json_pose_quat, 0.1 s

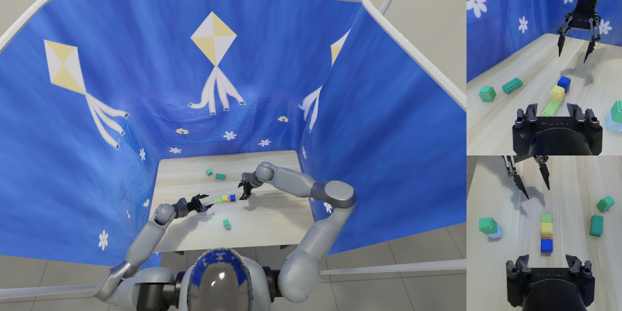R 455 -86 112, -1 42 -91, 100 2 0, 74. L 429 83 96, 41 -71 -58, -86 -51 1, 60. Camera 23 -25 1328, 49 -3 -87, -5 -100 0
{"right": {"position": [0.455, -0.086, 0.112], "rotation": [0.155, -0.684, -0.697, -0.151], "gripper": 0.074}, "left": {"position": [0.429, 0.083, 0.096], "rotation": [0.231, 0.771, -0.441, 0.397], "gripper": 0.060}}

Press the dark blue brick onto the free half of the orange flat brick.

{"right": {"rotation": [0.155, -0.683, -0.697, -0.152], "gripper": 0.075}, "left": {"position": [0.429, 0.083, 0.098], "rotation": [0.231, 0.770, -0.441, 0.399]}}
